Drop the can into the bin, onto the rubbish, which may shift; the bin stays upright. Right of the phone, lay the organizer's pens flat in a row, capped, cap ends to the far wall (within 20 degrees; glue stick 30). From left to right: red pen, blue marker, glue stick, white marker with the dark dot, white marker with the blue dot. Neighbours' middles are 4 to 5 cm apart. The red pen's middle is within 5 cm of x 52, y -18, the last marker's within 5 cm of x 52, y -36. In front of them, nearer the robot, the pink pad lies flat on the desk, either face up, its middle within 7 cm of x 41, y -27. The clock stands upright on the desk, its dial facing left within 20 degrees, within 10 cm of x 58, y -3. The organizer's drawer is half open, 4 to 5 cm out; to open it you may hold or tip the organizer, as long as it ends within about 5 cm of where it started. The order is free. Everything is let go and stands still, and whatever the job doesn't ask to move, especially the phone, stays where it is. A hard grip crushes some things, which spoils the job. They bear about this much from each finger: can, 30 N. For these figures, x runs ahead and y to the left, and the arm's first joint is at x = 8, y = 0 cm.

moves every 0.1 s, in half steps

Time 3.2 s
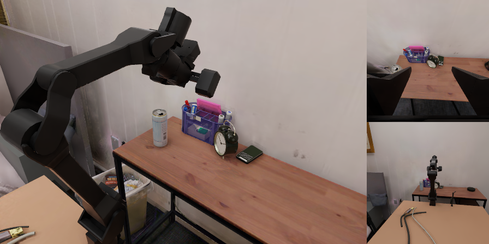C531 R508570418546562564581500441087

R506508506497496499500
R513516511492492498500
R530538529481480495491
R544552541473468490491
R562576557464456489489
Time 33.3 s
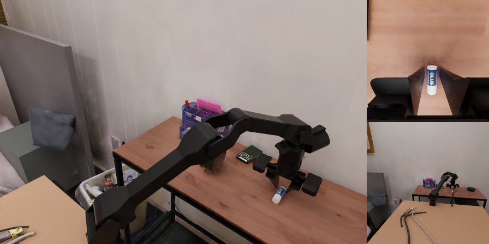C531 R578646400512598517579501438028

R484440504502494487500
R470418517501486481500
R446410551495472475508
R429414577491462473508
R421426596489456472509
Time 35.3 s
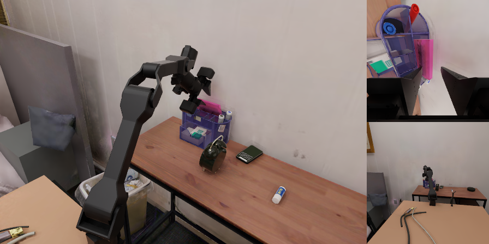C531 R524611483555571544545430555039

R498500508
hold
hold
hold
R505512504
R508520507
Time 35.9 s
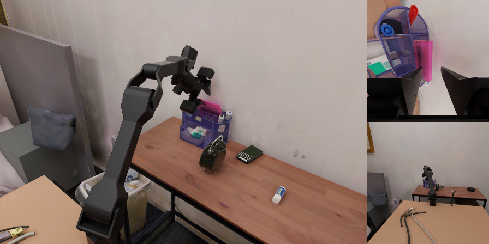C531 R525613484555571545545430556039

R515528510
R516528512
R512520509
R508512507
R501506502499500498495
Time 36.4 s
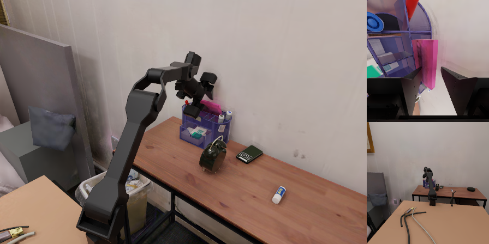C531 R528618486555571544545430556039

R495504496499500498495
R491506489500500500494
R490504487500500500494
R490502487500500500494
R491502489500500500494
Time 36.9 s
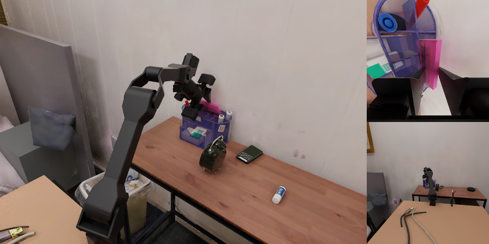C531 R526618483555571544544430556024

R491502489500500500494
R492502491500500500494
R495502496500500500494
R499502498500502500495
R500500500500500500494
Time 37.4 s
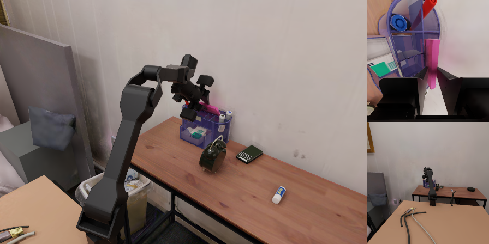C531 R525619482555571544544430557016

R500500500500500500495
R500500500500500500495
R498500501500500500507
hold
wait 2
R493488492
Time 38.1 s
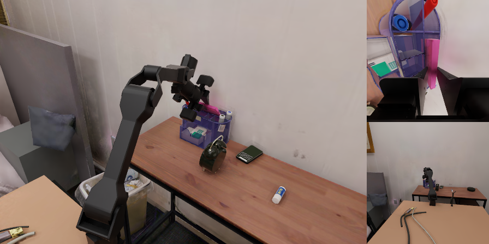C531 R524619482555571544544430557015

R489478485
R483466478
R480458472
R474442462
R471430457
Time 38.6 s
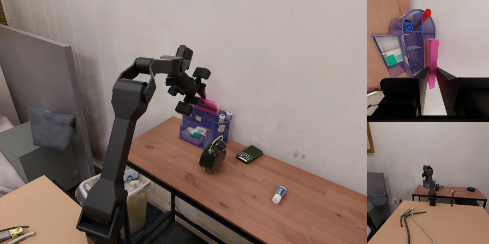C531 R519608475555571544544430556014

R489436424502504499500
R505450396502506496500
R524472373502506496500
R531482365504506495500
R535488360504508495500
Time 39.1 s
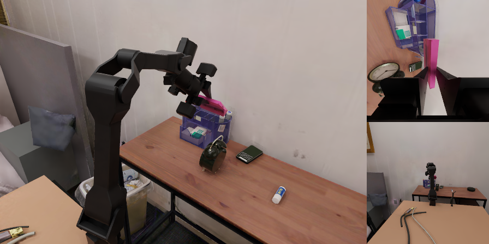C531 R523597448559568544545427552014

R535488360504508495500
R536490362504506495500
R536494362504506495500
R538504361504506495500
R541512362504508495500
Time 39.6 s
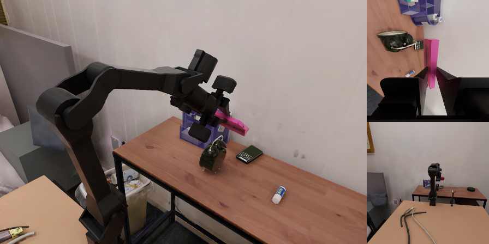C531 R533595413565563543545423545014

R544530367503508494500
R545546373503506494500
R546572386504506495500
R547588397502506496500
R545604414502504496500
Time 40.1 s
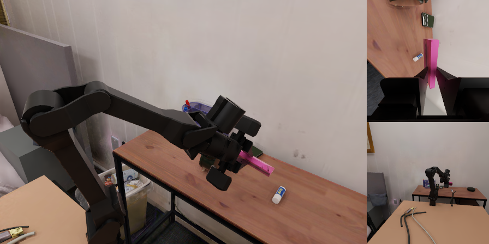C531 R545611384570559541545419539014

R546612419
R534602443502502499500
R526588465
R514556485
R505532493
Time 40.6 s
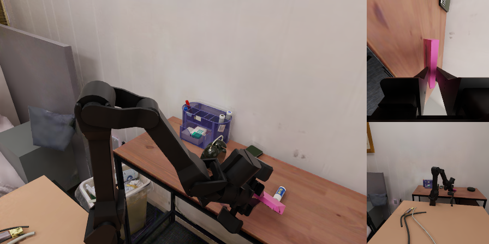C531 R552631373571557541544418537014

R502510499
R500504500
hold
hold
R500512500
R500522500
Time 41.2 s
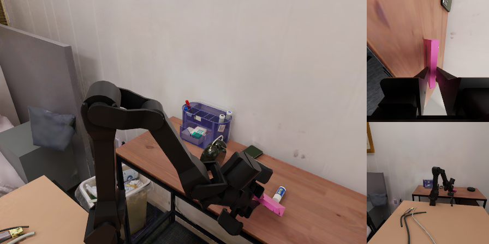C531 R552633373571557541544418537014

R497532499
R497536499
R494532497
R491526496
R489522493500500500514
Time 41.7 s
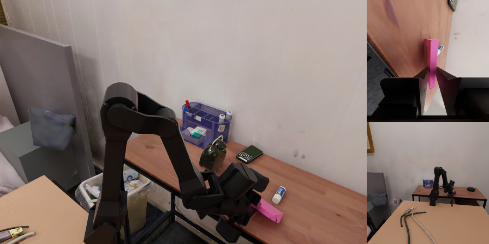C531 R551640373571557541544418537017

R486524492500500500510
R485522490502502499511
R485518490
R482518489503504498509
R481518490504504495500
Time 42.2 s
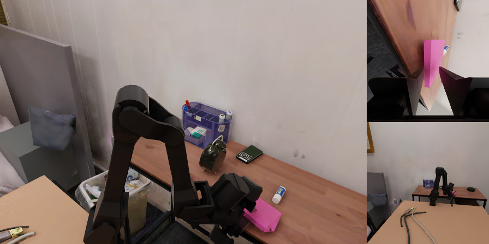C531 R547644370573555541543417535032

R477514488504506495500
R473510485502508499500
R477506488500506500500
R481504488500506500500
R490502494
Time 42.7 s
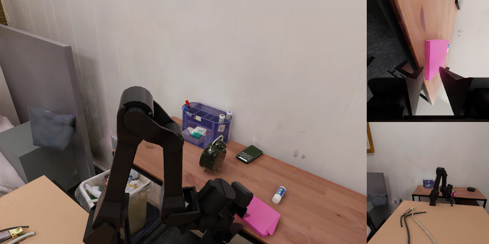C531 R542646367576553538543415532032

R496500498
hold
hold
R500486500
R500470500
R500430500
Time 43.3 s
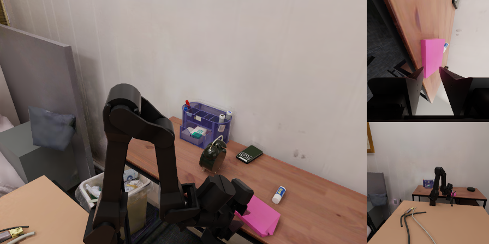C531 R542641367576552538543415532032

R500394500
R489384520507498505500
R476392539516500512500
R455426579529500523508
R441454607538500531508
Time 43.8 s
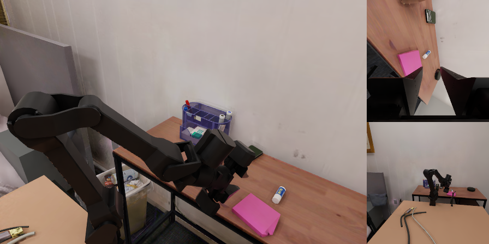C531 R537618379570555546552417520039

R434474623546500536507
R435478627546500536500
R437484631546498536505
R439486631545498534500
R448492631542500533500
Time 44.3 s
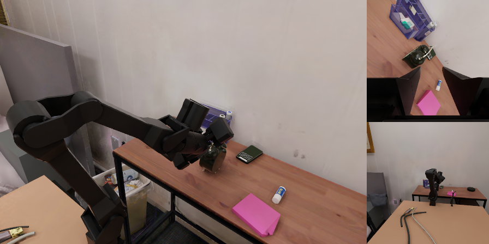C531 R520613411553553567576435492046

R454496630542500533500
R461500626538500531500
R463502620537500529500
R466504621536500528500
R471506618536500528500
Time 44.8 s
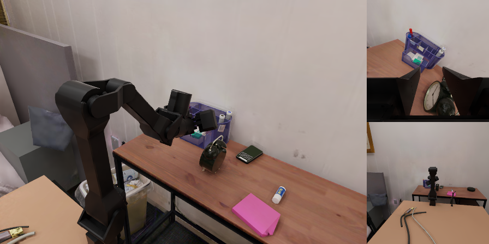C531 R511613442541541582589462474046

R472508620535500529500
R473510619535500529500
R474510621534500527500
R476512620534498527500
R480508601529498523500
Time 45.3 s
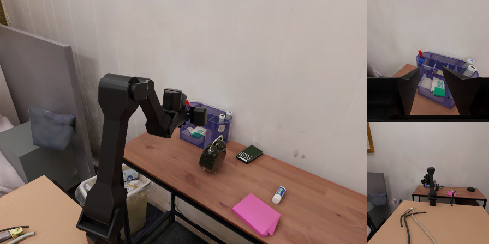C531 R504616472533525591594493468046

R483508583524500518500
R490504552516500512500
R495504528508500507500
R500502509
hold
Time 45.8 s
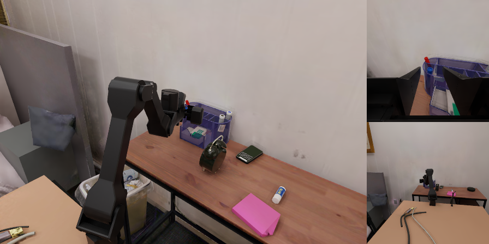C531 R502617481532518593594503467046

hold
hold
R503506510499500503495
R505512520500500504495
R507516528502500503495
R508520530502500503495
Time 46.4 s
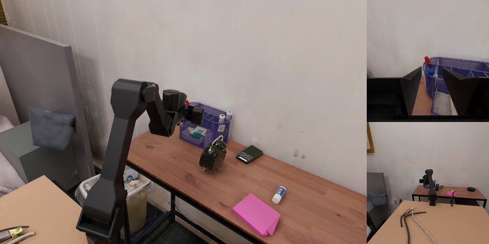C531 R503620485532518593594505467036

R507514521501500502495
R505510513500500500496
R504504507500502500495
R502502503500500500495
R500502500500500500495
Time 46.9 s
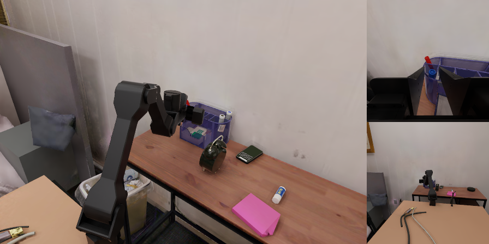C531 R504621488532518593594505467023

R500502500498500501495
R502502499498500501495
R500502500500500500495
R502502499500500500495
R500500500500500500495
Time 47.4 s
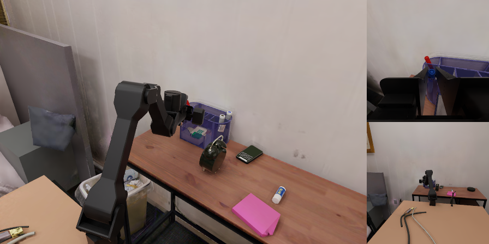C531 R504621488532518593594505467014

R500502500500500500495
R500502500500500500495
R499500498500500500495
R502500499500500500495
R500500500500500500507
